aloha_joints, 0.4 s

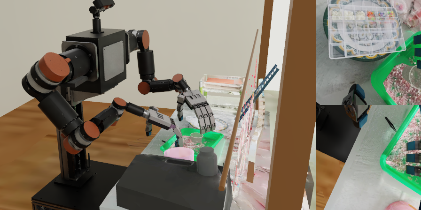R joints 131 -92 0 88 -21 -67 -102, 358 -75 63, -34 -8 -94, -93 17 32, 120, tips -101 -41 148, -150 -183 138, -121 -200 135, -92 -217 133. L joints -95 -90 -89 96 -54 -53 -116, 461 187 69, -12 21 -97, 96 -24 -17, 145, tips -104 36 147, -160 209 124, -127 221 126, -95 235 127. Camera 942 -1679 868, -32 88 -34, 94 34 0
[-1.666, -1.579, -1.556, 1.677, -0.946, -0.927, -2.025, 1.00, -0.104, 0.036, 0.147, -0.160, 0.209, 0.124, -0.127, 0.221, 0.126, -0.095, 0.235, 0.127, 2.289, -1.613, 0.007, 1.534, -0.360, -1.176, -1.785, 0.85, -0.101, -0.041, 0.148, -0.150, -0.183, 0.138, -0.121, -0.200, 0.135, -0.092, -0.217, 0.133]

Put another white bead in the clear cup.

[-1.666, -1.579, -1.556, 1.677, -0.946, -0.927, -2.025, 1.00, -0.104, 0.036, 0.147, -0.160, 0.209, 0.124, -0.127, 0.221, 0.126, -0.095, 0.235, 0.127, 2.286, -1.614, 0.003, 1.523, -0.366, -1.167, -1.777, 0.85, -0.101, -0.041, 0.148, -0.150, -0.183, 0.138, -0.121, -0.200, 0.135, -0.092, -0.217, 0.133]
